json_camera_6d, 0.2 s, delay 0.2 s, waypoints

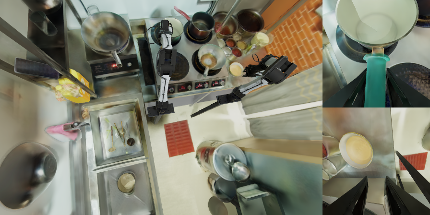R 750 -304 1095, -9 2 100, -5 100 -3, 39. L 38 -548 1009, 11 -35 93, 94 33 1, 40. Camera 1288, 9 -23 -97
{"right": {"position": [0.750, -0.304, 1.095], "rotation": [0.995, 0.048, 0.084, -0.046, 0.999, -0.028], "gripper": 0.039}, "left": {"position": [0.038, -0.548, 1.009], "rotation": [0.311, -0.877, -0.366, 0.944, 0.330, 0.012], "gripper": 0.040}}

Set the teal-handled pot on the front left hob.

{"right": {"position": [0.749, -0.303, 1.095], "rotation": [0.996, 0.038, 0.085, -0.036, 0.999, -0.025], "gripper": 0.040}, "left": {"position": [0.041, -0.556, 0.969], "rotation": [0.317, -0.878, -0.358, 0.943, 0.334, 0.017], "gripper": 0.000}}
